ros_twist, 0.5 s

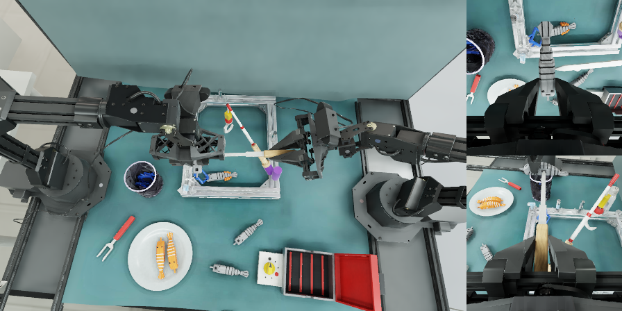R 66 -105 213, -12 91 -40, 99 13 1, 15. L 28 78 228, 1 -8 -100, 4 -100 8, 20. Camera -175 -21 802, 36 2 -93, 7 -100 1

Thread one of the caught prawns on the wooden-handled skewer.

right_twist: {linear: {x: 0.000, y: 0.000, z: -0.001}, angular: {x: 0.00, y: 0.00, z: 0.00}}
right_gripper: {position: 0.000}
left_twist: {linear: {x: 0.001, y: -0.020, z: 0.001}, angular: {x: -0.08, y: -0.01, z: 0.00}}
left_gripper: {position: 0.004}
